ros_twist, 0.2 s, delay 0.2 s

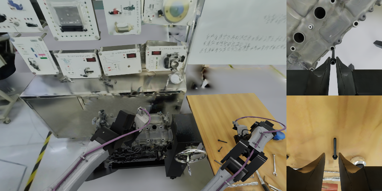R 259 -608 47, 16 0 -99, 1 -100 0, 23. L 306 0 232, 53 -39 -76, -72 -68 -15, 9. Camera -50 -34 888, 70 -4 -72, -7 -100 -1

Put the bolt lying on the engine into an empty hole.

right_twist: {linear: {x: 0.002, y: -0.002, z: 0.000}, angular: {x: 0.00, y: 0.00, z: 0.00}}
right_gripper: {position: 0.024}
left_twist: {linear: {x: 0.003, y: 0.000, z: -0.002}, angular: {x: 0.00, y: 0.00, z: 0.00}}
left_gripper: {position: 0.000}
